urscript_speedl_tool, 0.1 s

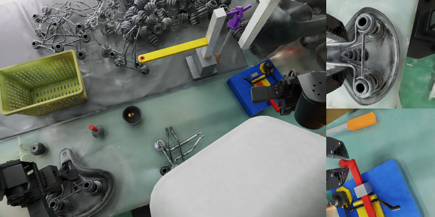R 454 802 243, 27 96 0, -4 1 100, 16. L -319 777 -29, 10 99 -7, -86 5 -50, 49. Camera 894, 0 96 29, 100 0 0

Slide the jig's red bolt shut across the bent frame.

speedl(in_tool([0.048, 0.105, -0.013, 0.00, 0.00, 0.00]), a=5) # right
rq_move(255) # right
speedl(in_tool([0.000, 0.000, 0.000, 0.00, 0.00, 0.00]), a=5) # left
rq_move(237) # left
